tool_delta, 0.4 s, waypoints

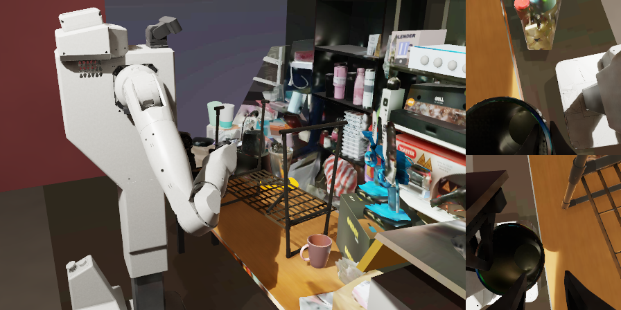R -79 742 1710, -24 82 52, 95 9 29, 34. L -161 781 1704, 20 82 -54, -97 10 -21, 10. Camera 946, 0 34 94, 100 0 0

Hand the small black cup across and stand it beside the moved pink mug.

R499497535500500500501 L500500500500500500490
